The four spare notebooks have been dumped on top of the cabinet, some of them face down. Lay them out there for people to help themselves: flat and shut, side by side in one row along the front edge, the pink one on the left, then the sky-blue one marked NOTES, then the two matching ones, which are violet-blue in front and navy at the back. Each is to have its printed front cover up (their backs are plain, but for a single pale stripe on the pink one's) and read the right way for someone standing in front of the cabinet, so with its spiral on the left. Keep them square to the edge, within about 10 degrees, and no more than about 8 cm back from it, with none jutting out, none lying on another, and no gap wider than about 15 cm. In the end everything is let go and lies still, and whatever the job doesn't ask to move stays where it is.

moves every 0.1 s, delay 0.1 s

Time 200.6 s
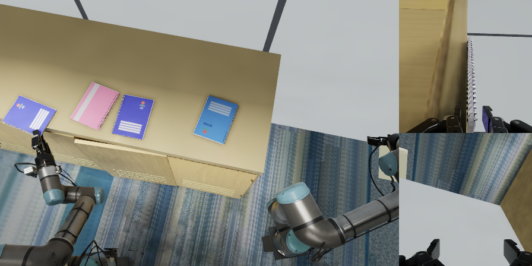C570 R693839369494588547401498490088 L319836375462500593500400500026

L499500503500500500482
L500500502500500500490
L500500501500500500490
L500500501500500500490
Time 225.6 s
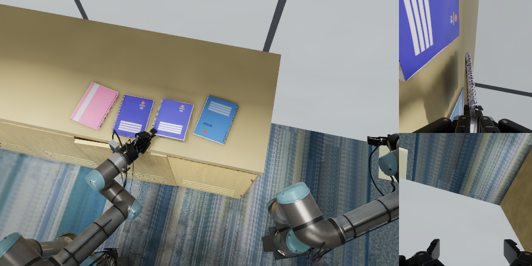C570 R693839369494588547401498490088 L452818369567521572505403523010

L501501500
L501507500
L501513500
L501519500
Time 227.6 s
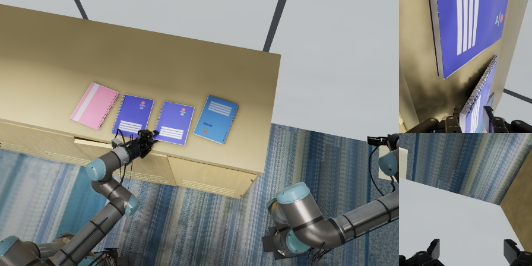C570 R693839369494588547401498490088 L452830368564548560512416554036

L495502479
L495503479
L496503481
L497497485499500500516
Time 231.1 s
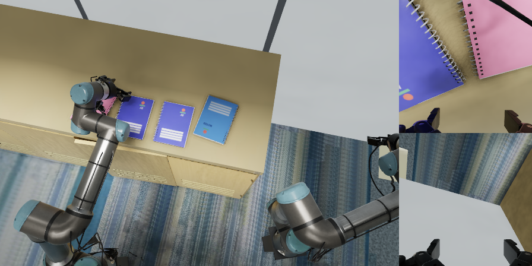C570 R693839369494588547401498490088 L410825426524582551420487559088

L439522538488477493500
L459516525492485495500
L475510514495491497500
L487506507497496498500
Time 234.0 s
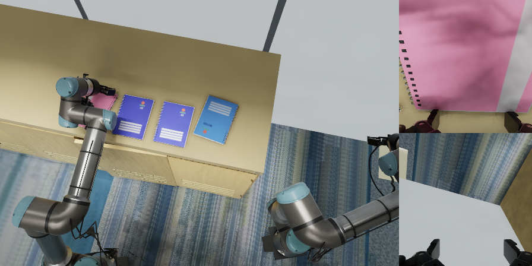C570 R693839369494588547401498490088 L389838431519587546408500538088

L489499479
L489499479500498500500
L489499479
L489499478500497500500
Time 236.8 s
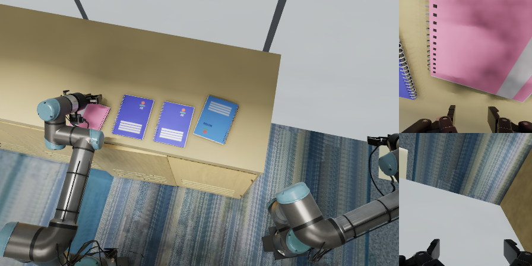C570 R693839369494588547401498490088 L381829415525578557403519516049

L498498498501499498500
L492495490502495494500
L482490477504490488500
L472486460506484480500
L464483442509478473500
L458482424510475466500
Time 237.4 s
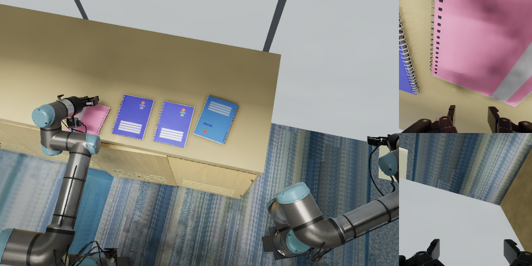C570 R693839369494588547401498490088 L378827410528574562404528510049

L456483408511473461500
L457487395512474458500
L461493387512476458500
L468499385511479459500
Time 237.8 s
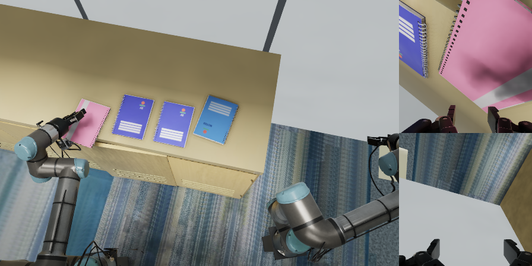C570 R693839369494588547401498490088 L367823390533558575417555494049

L475504391510483463500
L482507404509487469500
L489507427507491477500
L494506452504494485500
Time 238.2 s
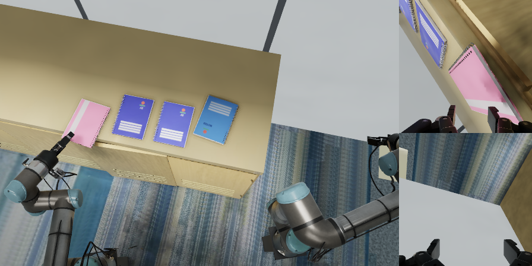C570 R693839369494588547401498490088 L361823364535539585440579489049

L497504472502497491500
L498503486501498496500
L499502493
L499501497
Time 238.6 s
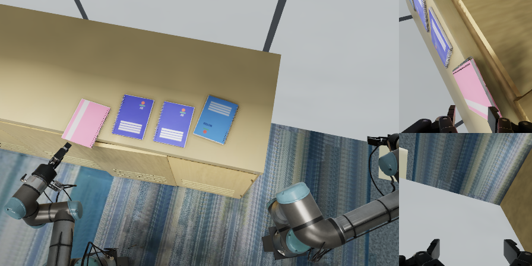C570 R693839369494588547401498490088 L360824355536533587448585489049

hold
hold
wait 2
L501506503502498492500
L502511505504497484500
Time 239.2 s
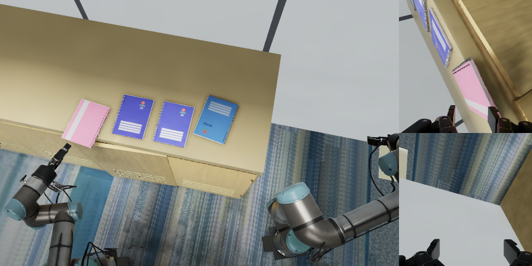C570 R693839369494588547401498490088 L360824354535533588448585489049

L503515507506495477500
L503518507507494473500
L503519507508493470500
L503520507508493469500
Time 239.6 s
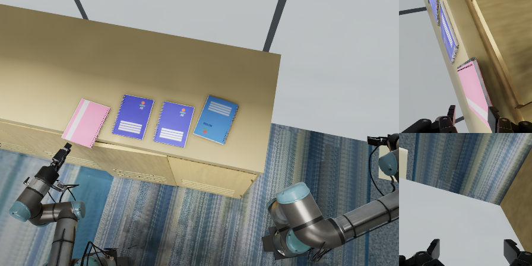C570 R693839369494588547401498490088 L360827356536523590463593492049

L503520507508493468500
L503520507508493468500
L504519510506495476500
L505518513504496483500
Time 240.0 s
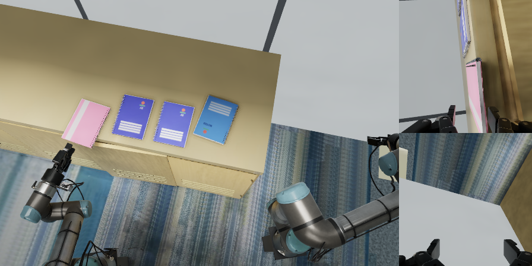C570 R693839369494588547401498490088 L361831358534507594489599497049

L505514512502498491500
L506511515501499495500
L507508517
L508506519
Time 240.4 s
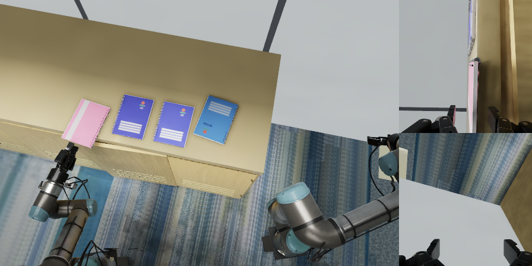C570 R693839369494588547401498490088 L362835361532500595499600500049

L508504518
L508502519500500500485
L508501519500500500485
L506500515500500500460
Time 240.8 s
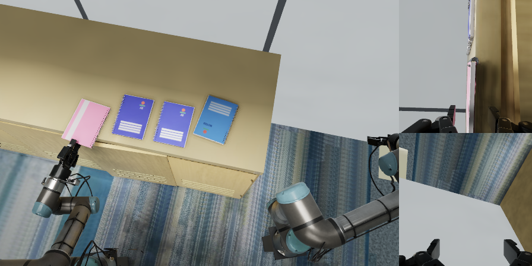C570 R693839369494588547401498490088 L364836365532500595500600500049

L504500511500500500460
L503500507500500500465
L502500504500500500467
L501500503500500500482
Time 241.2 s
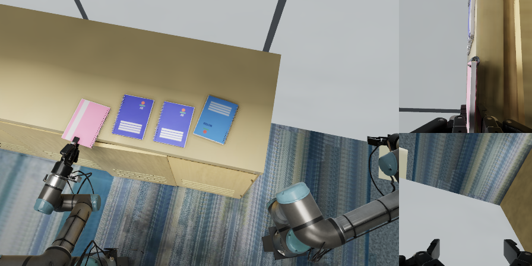C570 R693839369494588547401498490088 L364836368532500595500600500015

L501500502500500500490
L501500502500500500490
L501500502500500500490
L501493501
L501487501
L501482501
L501477501
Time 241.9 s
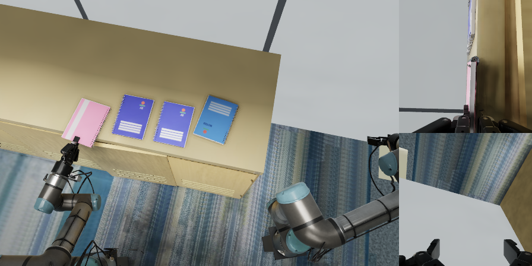C570 R693839369494588547401498490088 L365835368532500595500600500010

L501475501
L501476504503501508490
L502478507506501516490
L503479510509501523490
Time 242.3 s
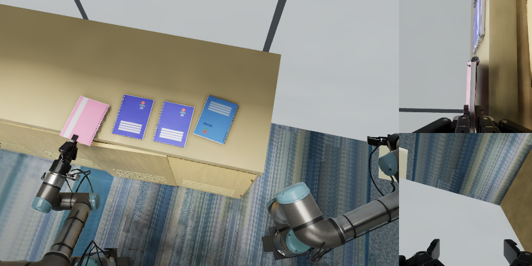C570 R693839369494588547401498490088 L365830369532500595498600500010

L503480512510500527490
L503480513511500530490
L504481514512500531490
L504481515512500532490
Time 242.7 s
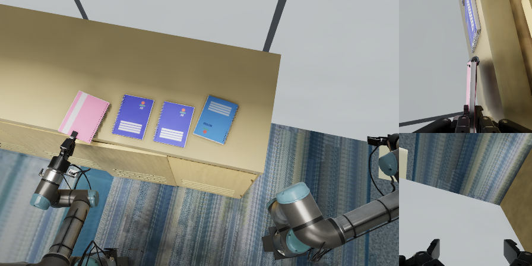C570 R693839369494588547401498490088 L365826371532500595477597507010

L504481515512500532490
L504481515512500532490
L504482515511500532490
L504482515511500532490
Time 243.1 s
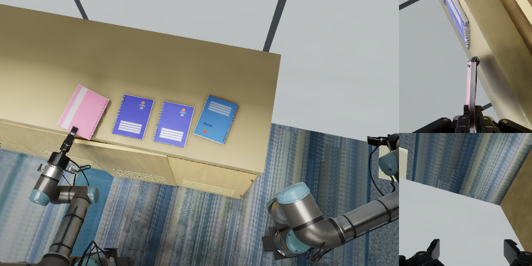C570 R693839369494588547401498490088 L366821375532500595452586516010

L504482515511500532490
L504482515512500532490
L505481515512500532490
L504486512516501543490
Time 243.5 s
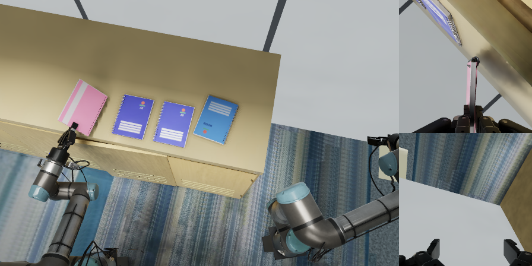C570 R693839369494588547401498490088 L367817378532500595431569523010

L503490508520501555490
L502494505524500566490
L501497503526500573490
L501498502528500576490
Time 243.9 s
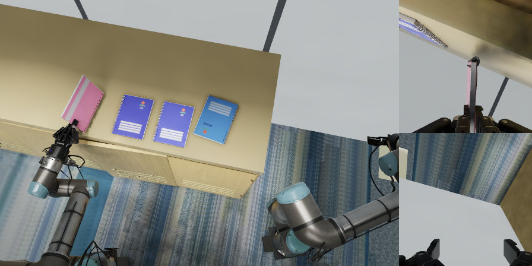C570 R693839369494588547401498490087 L367814380532500595410530531010

L501499501528500578490
L501499501529500579490
L501499500529500579490
L501499500529500579490
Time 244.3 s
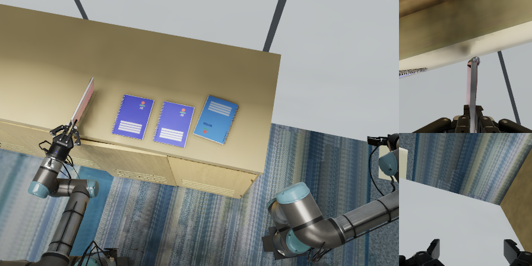C570 R693839369494588547401498490087 L367814380532500595412462530010

L501499500529500579490
L501499500529500580490
L501499500529500580490
L501499500522500561490
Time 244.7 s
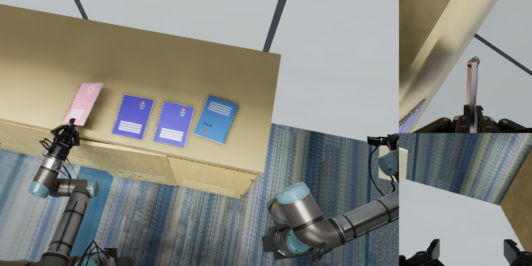C570 R693839369494588547401498490087 L367814381532500595457411514010

L501499500515500541490
L500499500508500523490
L500500500504500512490
L500500500502500505490
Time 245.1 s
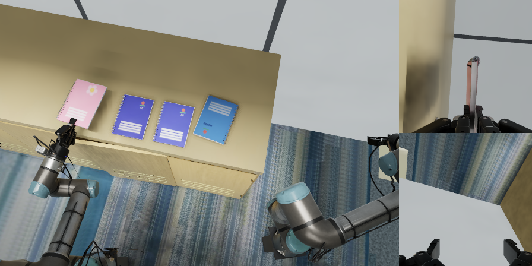C570 R693839369494588547401498490087 L367814381532500595497400501010

hold
hold
L490502507498499502490
L462509524494497504490
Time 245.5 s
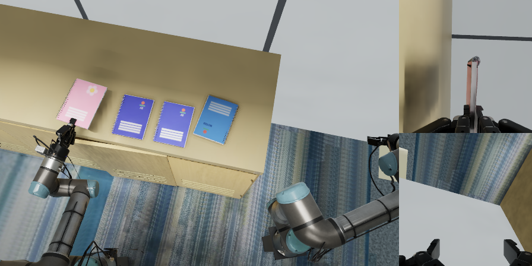C570 R693839369494588547401498490087 L367814380532500595500400500010

L423518543488494506490
L385526554483491506490
L399522545485492505490
L389524539485492503490
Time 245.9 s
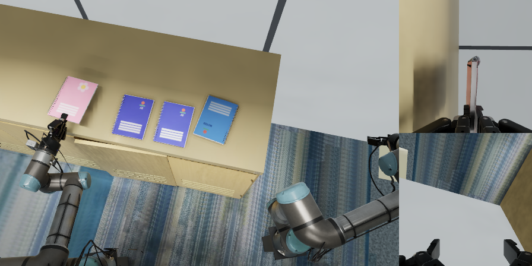C570 R693839369494588547401498490087 L352818389528509596504400508010

L405520527488493502490
L430515518491495501490
L454510510494497500490
L475505505497499500490
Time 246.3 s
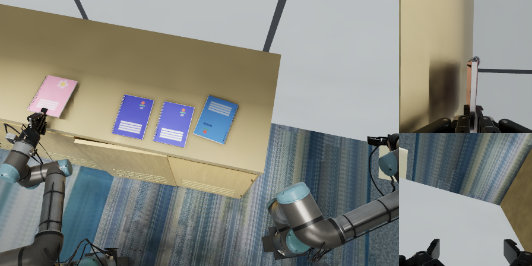C570 R693839369494588547401498490087 L329823396522520596505402519010

L487502503
L494501502
L497500501
hold
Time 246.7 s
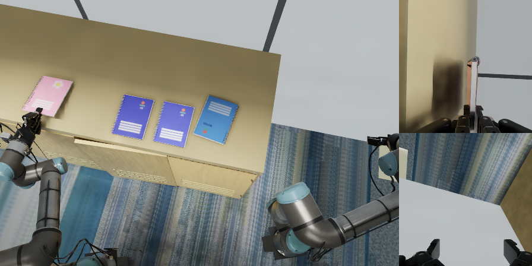C570 R693839369494588547401498490087 L325824397521521595505402521010

hold
L500505501
L500511501
L500511501500500500524
L500510500500500500524
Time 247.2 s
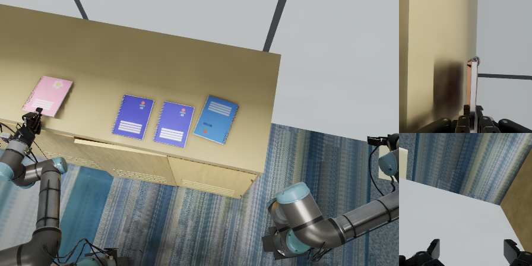C570 R693839369494588547401498490087 L325825397521521595505402521010

L500506500500500500525
L500504500500500500525
L500506500492500502515
L500508500485500504500
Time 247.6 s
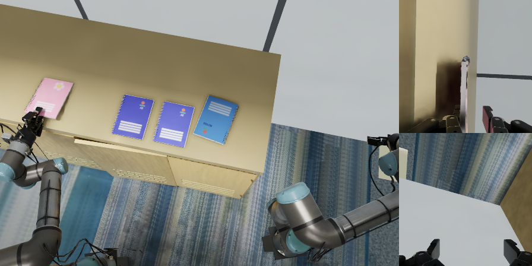C570 R693839369494588547401498490087 L325826397521522595505402521035

L500510500478500505500
L501509500474500506500
L501510499472500507500
L502510499471500507500
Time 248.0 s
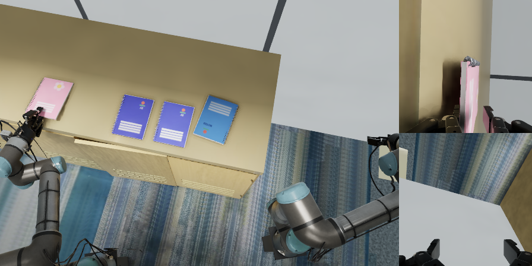C570 R693839369494588547401498490087 L324829397520537591508407536036

L500507492478500506500
L499505486485500504500
L497502481491500502500
L497500480496500501500
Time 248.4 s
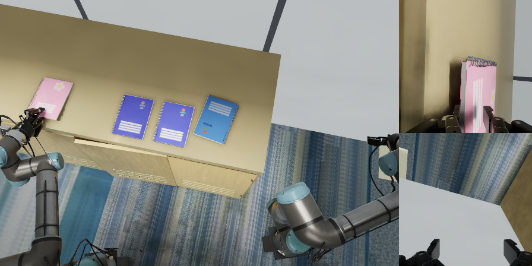C570 R693839369494588547401498490087 L324831396518555582512417554036

L496499480
L496500480
L497500484
L497494487500500500515
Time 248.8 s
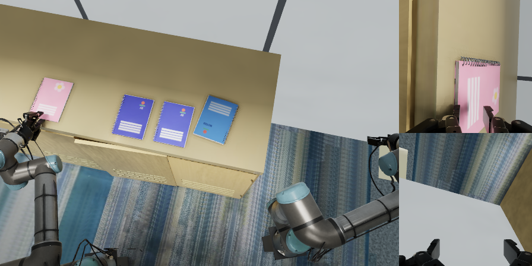C570 R693839369494588547401498490087 L323831391517557580512418556036

L498489490500500500515
L498483492500500500534
L499479493500500500534
L499476494500500500539
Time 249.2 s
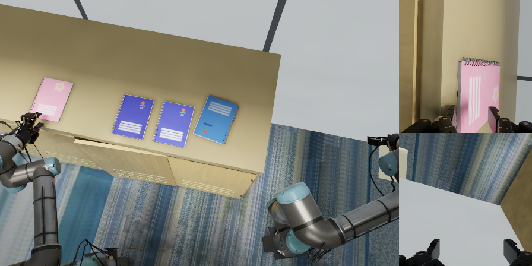C570 R693839369494588547401498490087 L323829389517557580512418556050

L499475494500500500537
L499481496500500500522
L499486497500500500518
L500492498
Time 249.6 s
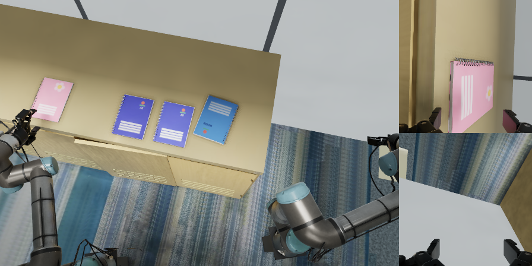C570 R693839369494588547401498490087 L323824387517557580512418556086

L500495499
L500497499
L500498499
hold
